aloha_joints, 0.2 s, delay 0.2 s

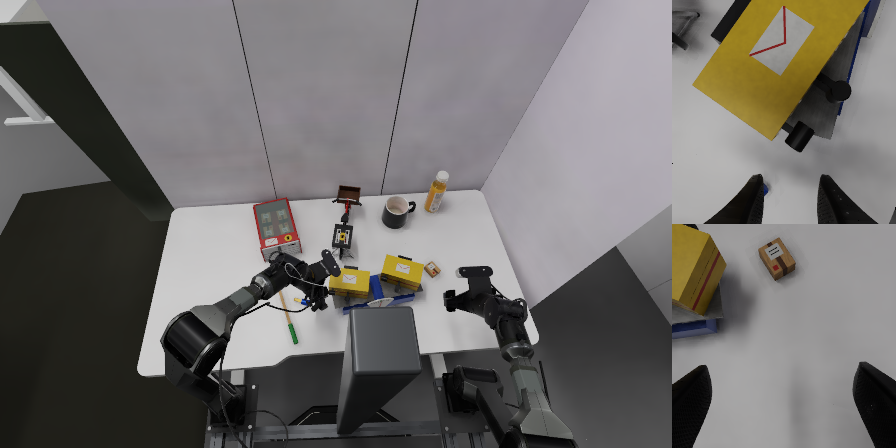R joints -8 52 -30 6 44 -14, 212 -324 178, 52 2 -86, 3 -100 -1, 82. L joints -41 93 -62 -9 46 32, 258 59 148, 14 -29 -95, -91 -40 -1, 30. Camera -127 34 1072, 55 -3 -84, -5 -100 0
[-0.716, 1.627, -1.088, -0.150, 0.809, 0.550, 0.30, -0.137, 0.906, -0.532, 0.103, 0.763, -0.241, 0.82]

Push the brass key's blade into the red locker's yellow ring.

[-0.552, 1.714, -1.028, -0.337, 0.789, 1.192, 0.30, -0.137, 0.906, -0.532, 0.103, 0.763, -0.241, 0.83]
